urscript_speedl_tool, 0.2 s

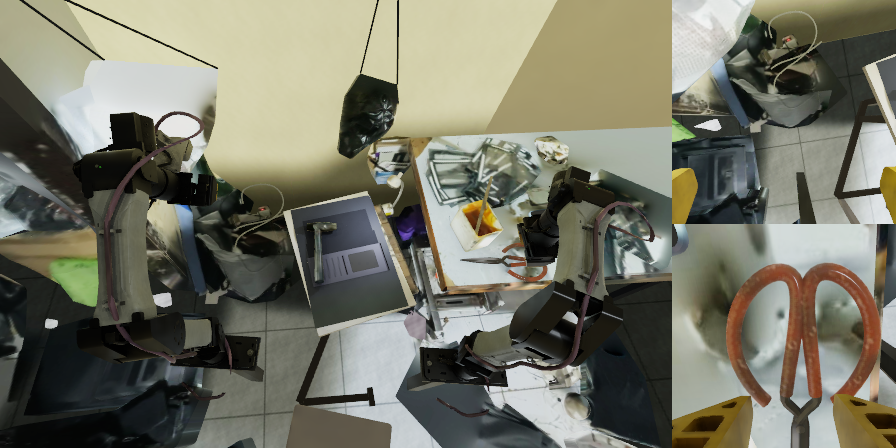R 475 746 345, 14 99 3, 0 3 -100, 41. L -309 620 421, 2 88 47, 100 1 -6, 94. Camera 804, 2 88 48, 100 -2 0

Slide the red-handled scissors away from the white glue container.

speedl(in_tool([0.000, 0.000, 0.000, 0.00, 0.00, 0.00]), a=5) # right
rq_move(144) # right
speedl(in_tool([0.000, 0.000, 0.000, 0.00, 0.00, 0.00]), a=5) # left
rq_move(0) # left
